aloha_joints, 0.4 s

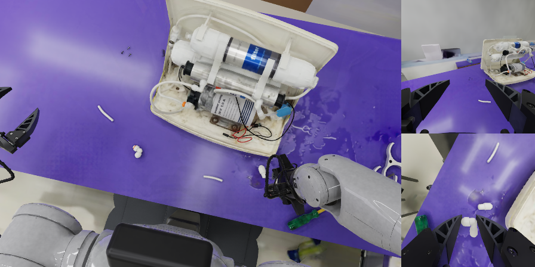R joints 64 -36 -98 -139 23 10 35, 210 -235 49, -5 17 -98, 87 49 4, 31. L joints 123 -78 -165 -124 -23 30 -82, 254 405 226, 88 -39 -28, -41 -91 -3, 90. Camera 150 -32 945, 16 4 -99, 21 -98 0
[2.139, -1.355, -2.875, -2.163, -0.399, 0.532, -1.437, 1.00, 1.117, -0.628, -1.706, -2.420, 0.403, 0.173, 0.618, 0.34]

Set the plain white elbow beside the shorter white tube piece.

[2.139, -1.355, -2.875, -2.163, -0.399, 0.532, -1.437, 1.00, 0.954, -0.657, -1.501, -2.431, 0.052, -0.066, 0.613, 0.27]
